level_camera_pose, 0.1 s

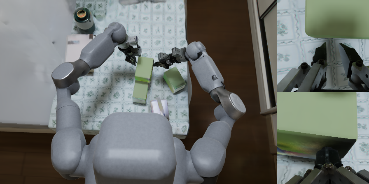R 85 1214 540, -70 71 3, -6 -10 99, 0. L -22 1215 557, 31 94 -13, -17 -8 -98, 21. Camera 1353, 0 96 29, 100 0 0
R521804385430571503494490599000 L494804389531594487483492402021

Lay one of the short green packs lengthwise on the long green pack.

R520805385429571503494490599000 L496805389532594486483491402022
